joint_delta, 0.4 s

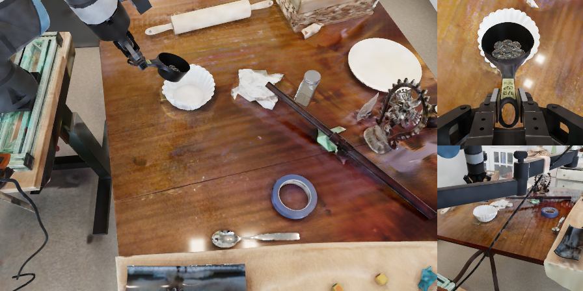R joints -218 -102 122 -116 -77 -68, 432 -98 224, 21 13 -97, 51 -86 0, 20. Camera 581 -595 738, 3 46 -89, 100 -6 0

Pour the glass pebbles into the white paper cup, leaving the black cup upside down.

R611590412558353608480
